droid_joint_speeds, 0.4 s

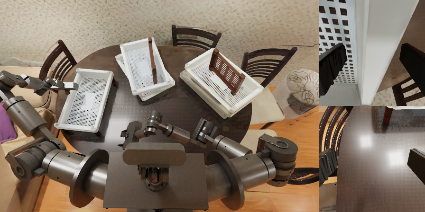R joints 142 -110 -141 -69 33 80 -3, 219 234 198, 10 66 -75, 99 -14 0, 80. L joints -44 38 118 -87 -4 -8 46, 649 691 83, 37 0 -93, -1 100 0, 60. Camera -126 -25 1325, 45 2 -89, 2 -100 -2

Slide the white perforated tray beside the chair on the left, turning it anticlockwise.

[0.00, 0.00, 0.00, 0.00, 0.00, 0.00, 0.00, 0.16, -0.02, 0.01, 0.02, -0.01, 0.00, 0.00, 0.00, 0.17]
